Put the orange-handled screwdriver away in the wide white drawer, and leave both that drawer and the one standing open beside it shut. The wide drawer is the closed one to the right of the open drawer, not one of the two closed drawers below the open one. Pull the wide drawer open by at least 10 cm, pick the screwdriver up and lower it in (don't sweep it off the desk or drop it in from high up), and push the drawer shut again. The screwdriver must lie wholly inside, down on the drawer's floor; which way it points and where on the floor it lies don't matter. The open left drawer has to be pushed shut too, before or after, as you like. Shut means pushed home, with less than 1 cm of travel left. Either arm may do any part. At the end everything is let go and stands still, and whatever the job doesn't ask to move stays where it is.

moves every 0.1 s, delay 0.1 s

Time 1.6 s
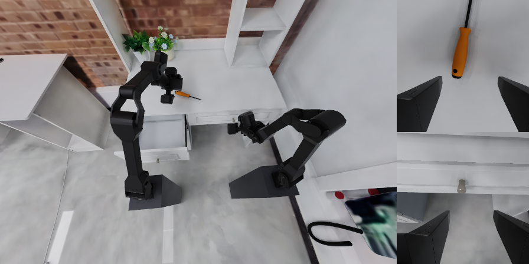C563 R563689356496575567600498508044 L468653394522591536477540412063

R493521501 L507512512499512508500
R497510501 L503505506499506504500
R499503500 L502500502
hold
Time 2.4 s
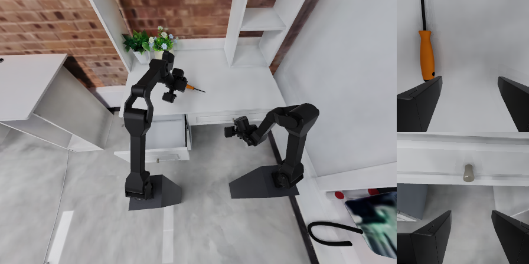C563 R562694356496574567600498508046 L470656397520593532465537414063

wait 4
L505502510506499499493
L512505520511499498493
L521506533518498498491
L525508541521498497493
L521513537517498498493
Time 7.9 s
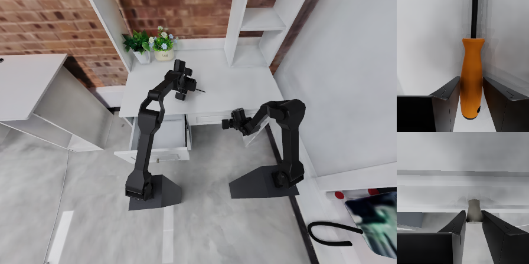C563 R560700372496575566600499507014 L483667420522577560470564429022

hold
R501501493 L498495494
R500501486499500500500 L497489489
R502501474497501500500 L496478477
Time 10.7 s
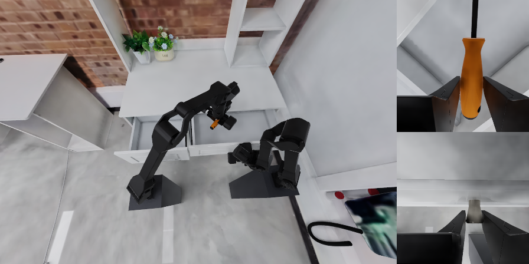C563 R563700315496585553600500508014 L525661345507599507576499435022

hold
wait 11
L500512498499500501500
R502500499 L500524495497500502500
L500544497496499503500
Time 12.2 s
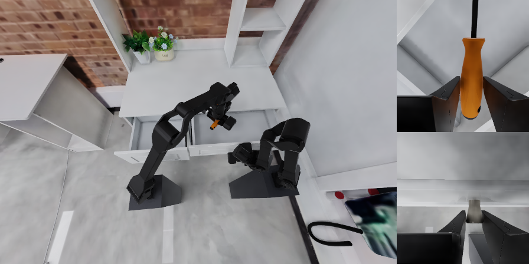C563 R563700315496585553600500508014 L524665345506600506576499435022

L500557501495499504500
L500560505495500504500
L500555508496500503500
L500547507
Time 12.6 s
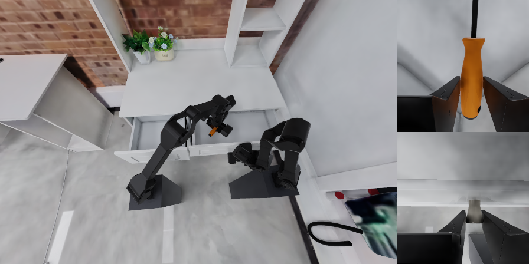C563 R564700315496585553600500508014 L524687346501600500576499435022

L500542503
L500534501
L500529499
L500519499
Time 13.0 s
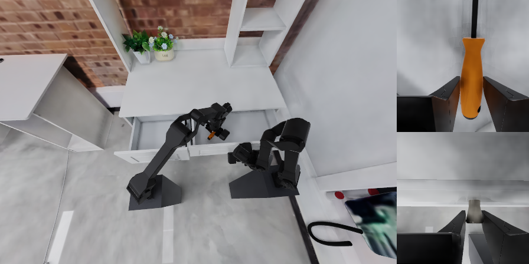C563 R564700315496585553600500508014 L523702346500600499577499436022

L500513500
L500506500
R502501499
L501499500500501499525
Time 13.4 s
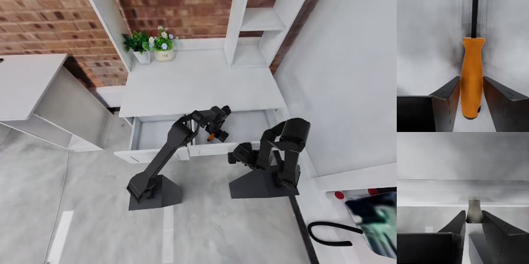C563 R564700315496585553600500508014 L523705346500600499576499436022

L500500500500500499525
L500500500500500500516
hold
hold
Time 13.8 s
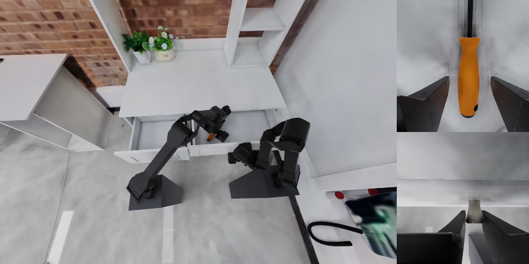C563 R563700315496585553600500508014 L524705346501600499576499435046

hold
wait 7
L500490500
L500480500501500499500
L501461501
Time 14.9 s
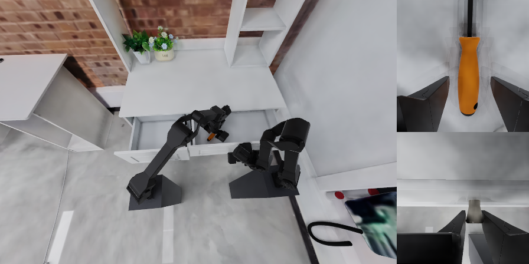C563 R563700315496585553600500508014 L523701346501600499576499435046

L500449500502500499500
L498438499503500498500
L495434496502500498500
L481443484503494498500
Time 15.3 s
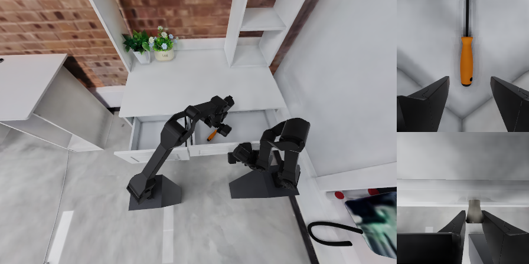C563 R563700315496585553600500508015 L524678346504600503576499435046

L467453473505487498500
R501500507 L455476463505482498500
R500499516 L450490459505480498500
R499499529502501499500 L447499456505480498500
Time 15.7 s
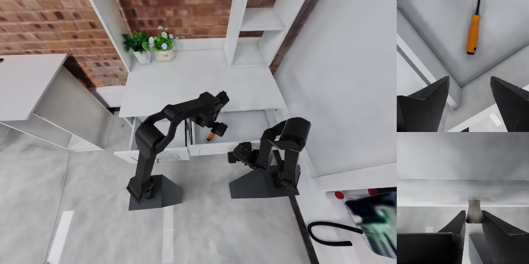C563 R563700319496585553600500507015 L505665330504599511590501456046

R498498539504500499500 L447499457505480499500
R499498548505500499500 L447499458505481499500
R498498553505500500500 L447499458506480498500
R498498555505501500500 L447501457506480498500
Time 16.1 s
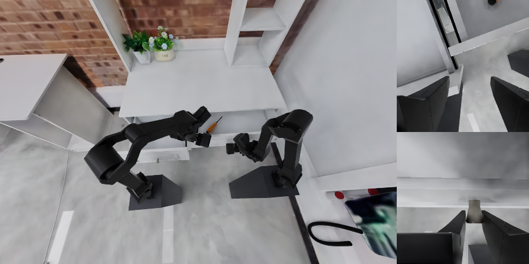C563 R562700334496582557600499508015 L486664316502598518598502478046

R497497555505501500500 L447501457505480498500
R497497554505500500500 L449514465504484499500
R497497553505500500500 L449527471503486499500
R497498547505500500500 L460539485502493500500
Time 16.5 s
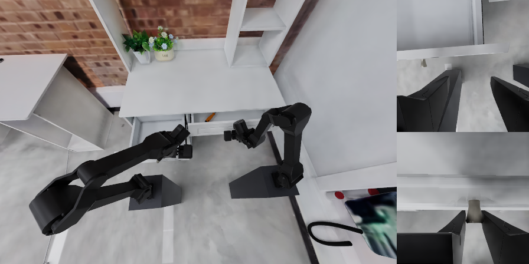C563 R561700355496579562600499508015 L465669301499597524600500502046

R497498542504500500500 L471543496
R498499533503500500500 L482534507
R498499528503500501500 L487524512
R498499519 L494511516
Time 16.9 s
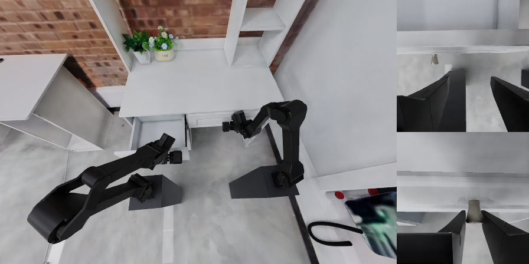C563 R560700369496576565600499507015 L456682302499597525600500504046

R499499514 L497504517
R499499507 L499500519
R500499503 L499499520
R500499502501501500526 L498499531504500500500
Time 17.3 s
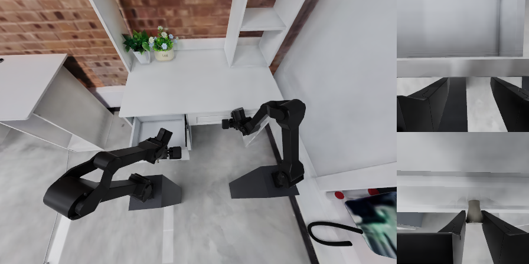C563 R560700372496575565600499508014 L455684309499597524600500504046

R500500502501500500526 L498498543507500500500
R498500501501500500517 L496498554508500500500
R498500501 L497497560509500500500
R500496489500500500517 L496497562509500501500
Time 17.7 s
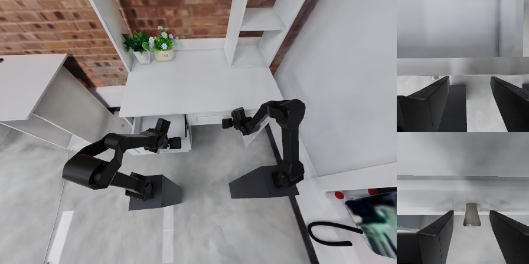C563 R560700373497575567600498507040 L454684328499594533600500504046

R501493477500500500518 L497497562509500501500
R502490465500499500528 L497497561509500500500
R503488461500500501518 L497497560509500500500
R502490469500500500518 L497497551508500500500
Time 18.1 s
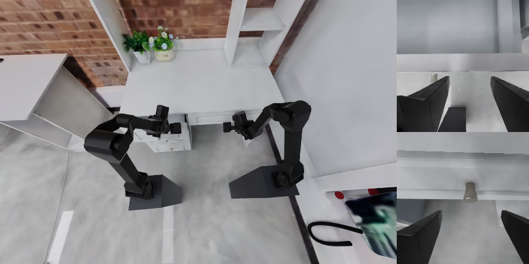C563 R561696361496575566600498508081 L452684352498590544600500505046

R502493479500500500506 L497497543506500500500
R501496490500500500505 L498499529504500500500
R501499496 L499498521503501500500
L500499511
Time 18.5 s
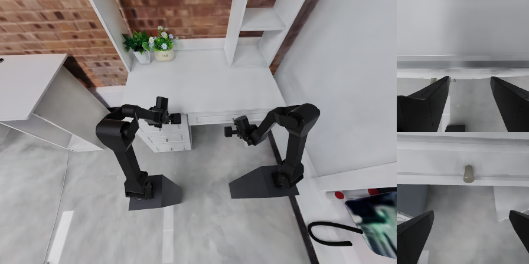C563 R562694356496575566600498508087 L452684365498587549600500504046

L500499505
L500499501
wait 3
L500499503
L499499504
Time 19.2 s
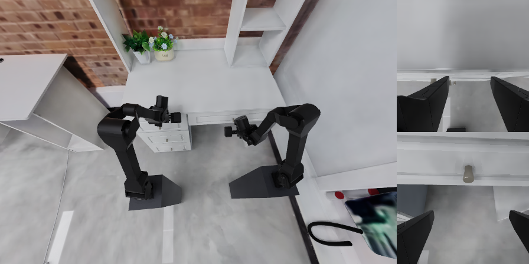C563 R562694356497575566600498507087 L452684366498587550600500504046

L500499505
L500499506
L500499507
L500500500500500500500
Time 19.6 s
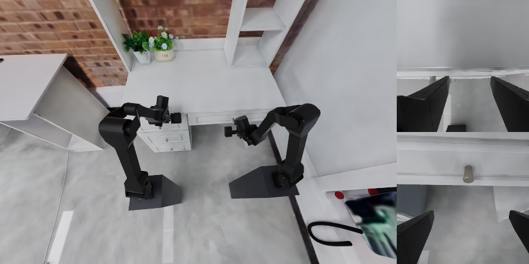C563 R562694356497575566600498507087 L453686366499588547600500503046

L500500500
hold
hold
L500492493
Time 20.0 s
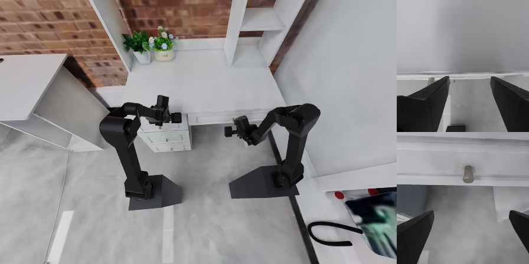C563 R562694356497575566600498507087 L453686366499588547600500503046

L500485486
L501471473500500500540
L502460464500500500540
L502460464500500500525
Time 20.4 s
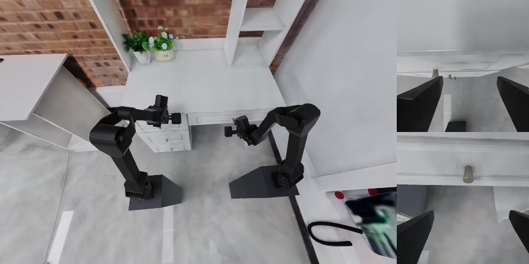C563 R562694356497575566600498507087 L453674357499588548600500502083

L502464467
L501480482
L500494494
hold
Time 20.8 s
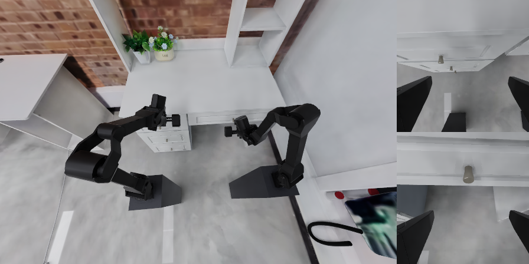C563 R562694356496575566600498507087 L454665349499588548600500502087

hold
hold
hold
hold
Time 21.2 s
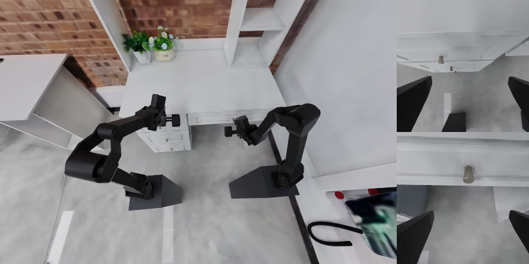C563 R562694356496575566600498507087 L454665349499588548600500503087

hold
hold
hold
hold
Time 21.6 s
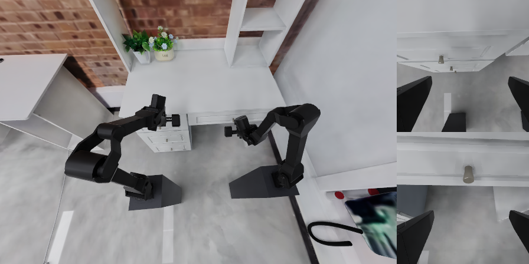C563 R562694356496575566600498507087 L454665349499588548600500503087

hold
hold
hold
hold
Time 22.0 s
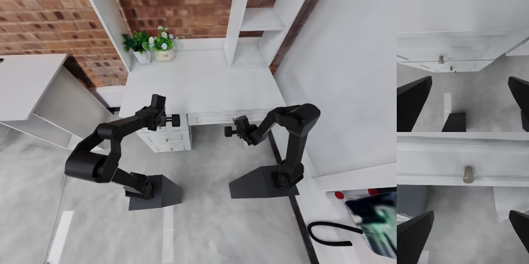C563 R562694356496575566600498507087 L454665349499588548600500503087

done
